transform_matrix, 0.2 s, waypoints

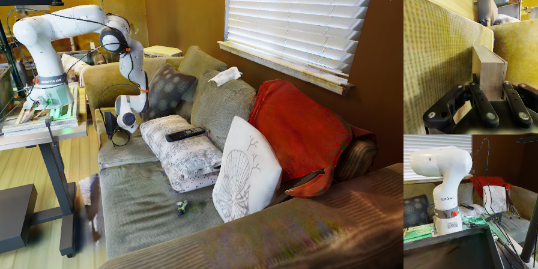R 271 198 -312, -11 90 -43, 8 44 89, 34. Camera 194 -1394 424, 33 81 -48, 92 -38 0
matrix: -0.991 0.079 -0.105 0.271 -0.060 0.441 0.895 0.198 0.117 0.894 -0.433 -0.312; gripper: 0.034

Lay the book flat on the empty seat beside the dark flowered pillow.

matrix: -0.991 0.057 -0.121 0.263 -0.067 0.574 0.816 0.205 0.116 0.817 -0.565 -0.318; gripper: 0.083
